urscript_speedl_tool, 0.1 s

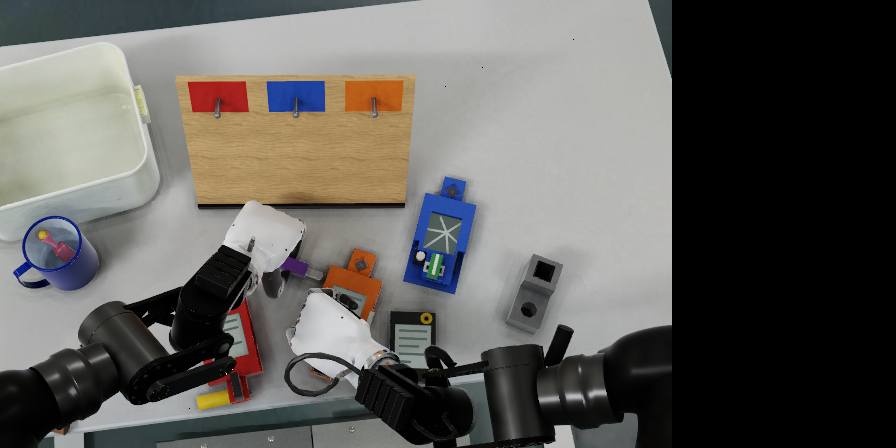R -3 1105 256, -1 100 1, -94 -1 34, 68, tips -69 106 178, -73 191 189, -67 123 143, -86 121 132, -107 126 124. L -61 1107 356, 32 94 -12, 33 1 94, 17, tips 30 117 191, 33 172 200, 40 128 150, 61 130 141, 81 136 135. Camera 1117, 0 94 35, 100 0 0

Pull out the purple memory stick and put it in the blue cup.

speedl(in_tool([0.000, 0.000, 0.000, 0.00, 0.00, 0.00]), a=5) # right
rq_move(95) # right
set_thumb([0.000, 0.000, 0.000]) # right
set_index([0.000, 0.000, 0.000]) # right
set_middle([0.000, 0.000, 0.000]) # right
set_ring([0.000, 0.000, 0.000]) # right
set_little([0.000, 0.000, 0.000]) # right
speedl(in_tool([0.017, 0.002, -0.022, -0.01, 0.06, 0.00]), a=5) # left
rq_move(255) # left
set_thumb([0.000, 0.000, 0.000]) # left
set_index([0.000, 0.000, 0.000]) # left
set_middle([0.000, 0.000, 0.000]) # left
set_ring([0.000, 0.000, 0.000]) # left
set_little([0.000, 0.000, 0.000]) # left
